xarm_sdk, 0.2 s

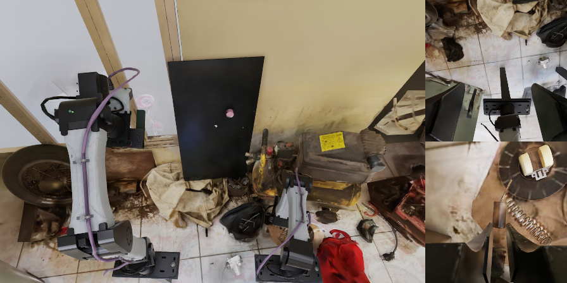R 272 -364 79, 18 -66 -73, -98 -9 -16, 17. L 271 270 778, 48 -1 -88, -2 -100 0, 87. Camera -116 13 1379, 56 1 -83, 3 -100 0
right.set_servo_cartesian([272.4, -364.3, 79.0, -167.3, -41.7, -93.5])
right.set_gripper_position(163)
left.set_servo_cartesian([271.1, 270.3, 778.1, 179.7, -28.6, -0.9])
left.set_gripper_position(850)

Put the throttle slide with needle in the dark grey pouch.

right.set_servo_cartesian([277.6, -362.3, 149.7, -162.9, -42.3, -96.2])
right.set_gripper_position(0)
left.set_servo_cartesian([271.0, 270.3, 778.2, 179.7, -28.6, -0.9])
